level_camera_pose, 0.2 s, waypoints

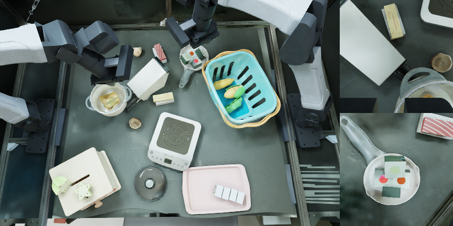R 116 631 469, -7 100 3, -53 -6 84, 46. L -202 638 292, 37 93 -3, -9 1 -100, 4. Camera 768, -1 96 28, 100 1 0
R529658367493600503447494584046 L450659323537593497491501400004

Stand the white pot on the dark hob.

R529658367493600503447494584047 L458655319536593496491500400000
